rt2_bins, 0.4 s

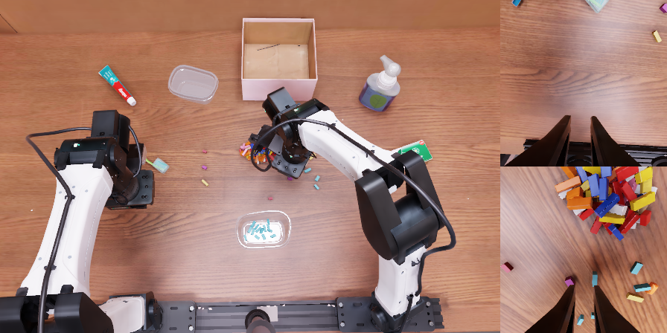R 335 -68 43, 0 1 -100, 88 -48 0, 16. L 230 260 140, -1 -1 -100, 4 -100 1, 19. Camera 24 31 909, 34 0 -94, -2 -100 0

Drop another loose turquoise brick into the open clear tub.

0 128 128 128 128 128 128 210 128 128 128 128 128 128 200
